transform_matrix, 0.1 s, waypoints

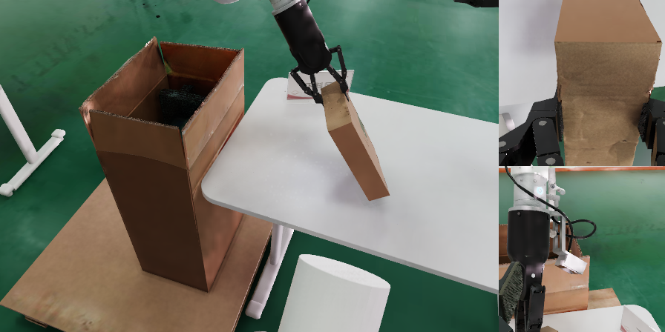R 388 -47 493, 21 97 -11, 98 -20 5, 97. L 324 97 228, -9 -57 -82, 31 -79 52, 46. Camera -421 16 756, 65 26 -71, 37 -93 0
right matrix: -0.030 0.977 0.210 0.388 0.116 -0.205 0.972 -0.047 0.993 0.053 -0.107 0.493; gripper: 0.097
left matrix: 0.946 0.310 -0.091 0.324 0.205 -0.794 -0.572 0.097 -0.250 0.523 -0.815 0.228; gripper: 0.046

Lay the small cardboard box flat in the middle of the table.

left matrix: 0.957 0.277 -0.089 0.334 0.166 -0.773 -0.613 0.079 -0.239 0.571 -0.785 0.222; gripper: 0.030
